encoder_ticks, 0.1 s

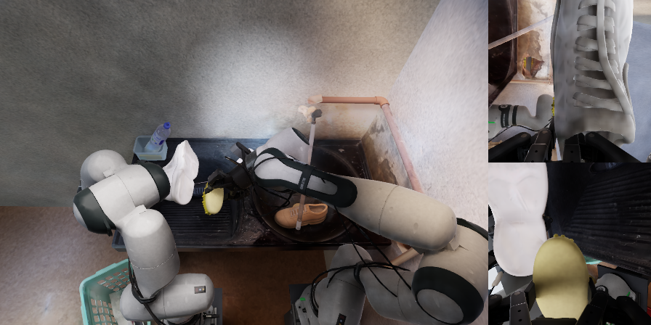R joints -118 34 155 -148 41 133 18, 295 121 255, -15 73 -66, -16 -68 -72, 65. L joints 4 25 36 -124 -56 42 65, 349 253 214, -19 -95 24, 14 22 97, 13. Camera -132 36 1102, 55 -2 -84, -5 -100 -1
708,2431,3806,365,2515,3560,2255,65,2097,2330,2456,632,1411,2526,2782,13

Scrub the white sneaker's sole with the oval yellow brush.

710,2387,3774,400,2388,3517,2323,25,2089,2310,2457,647,1431,2544,2794,0
